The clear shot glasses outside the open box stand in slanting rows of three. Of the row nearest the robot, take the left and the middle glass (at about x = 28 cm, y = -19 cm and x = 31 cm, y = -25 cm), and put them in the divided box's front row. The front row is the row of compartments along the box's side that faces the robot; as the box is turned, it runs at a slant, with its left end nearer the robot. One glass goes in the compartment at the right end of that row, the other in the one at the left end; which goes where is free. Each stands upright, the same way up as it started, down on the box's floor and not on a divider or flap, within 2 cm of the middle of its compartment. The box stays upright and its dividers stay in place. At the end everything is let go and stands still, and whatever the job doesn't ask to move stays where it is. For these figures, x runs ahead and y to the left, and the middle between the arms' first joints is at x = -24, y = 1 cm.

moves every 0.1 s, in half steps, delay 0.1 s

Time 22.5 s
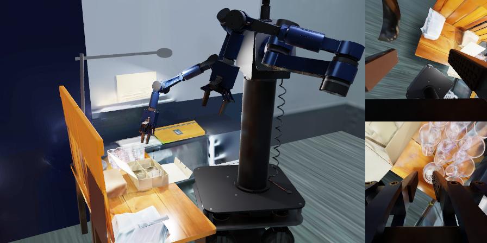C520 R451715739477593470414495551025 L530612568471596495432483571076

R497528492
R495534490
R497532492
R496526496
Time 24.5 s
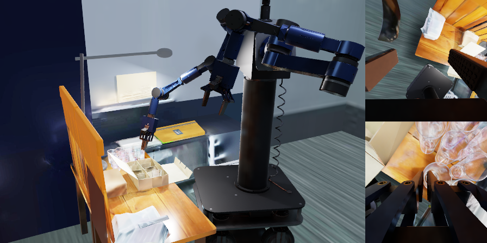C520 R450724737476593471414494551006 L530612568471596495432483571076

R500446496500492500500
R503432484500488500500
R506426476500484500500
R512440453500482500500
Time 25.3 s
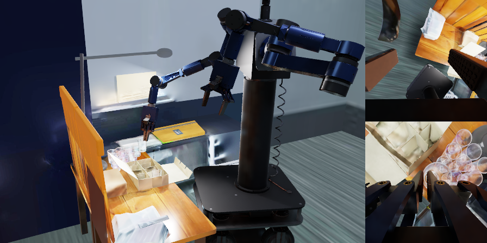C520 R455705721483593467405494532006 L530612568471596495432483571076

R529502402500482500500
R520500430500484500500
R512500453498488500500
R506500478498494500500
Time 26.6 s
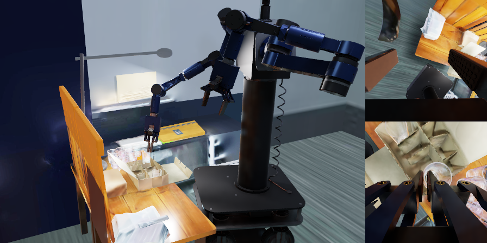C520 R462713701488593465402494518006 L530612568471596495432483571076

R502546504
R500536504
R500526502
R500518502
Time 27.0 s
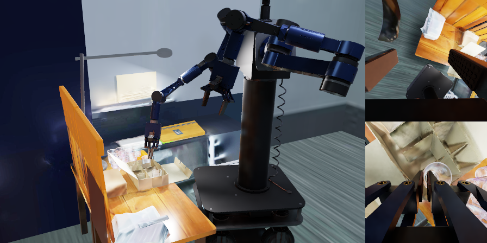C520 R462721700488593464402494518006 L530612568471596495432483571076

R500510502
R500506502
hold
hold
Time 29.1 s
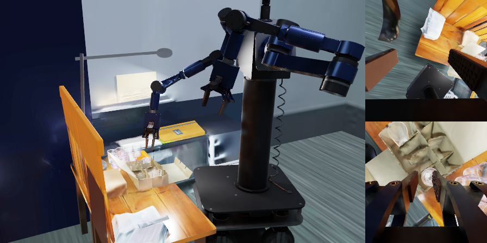C520 R461707702488593465402495520024 L530612568471596495432483571076

hold
hold
hold
hold
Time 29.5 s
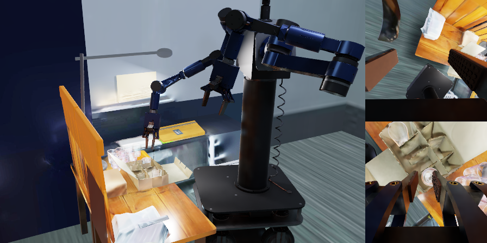C520 R461707702488593465402495520024 L530612568471596495432483571076

hold
hold
hold
hold
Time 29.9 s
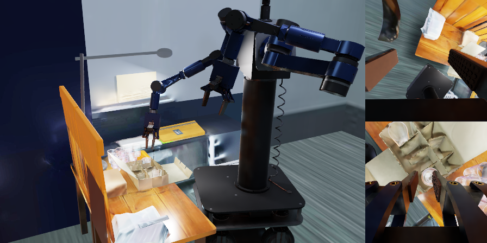C520 R462707702488593465402495520024 L530612568471596495432483571076

hold
hold
hold
hold
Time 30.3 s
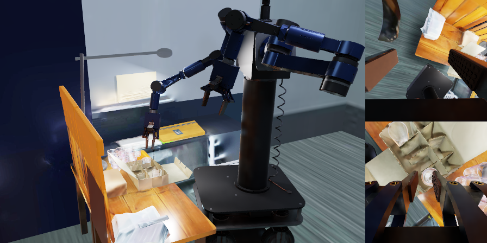C520 R462707702488593465402495520024 L530612568471596495432483571076

done
